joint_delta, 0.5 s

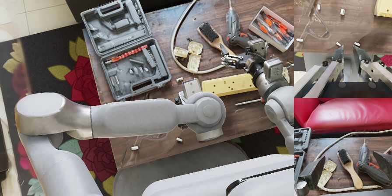R joints -90 69 25 115 19 -27 8, 419 -216 194, 80 11 -59, 14 -99 0, 88. L joints 10 -72 70 -113 -133 -10 -87, 209 -27 167, 3 0 -100, 7 -100 0, 18. Camera 150 118 1274, 14 -3 -99, -22 -98 0

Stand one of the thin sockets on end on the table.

L490438521573381449553499
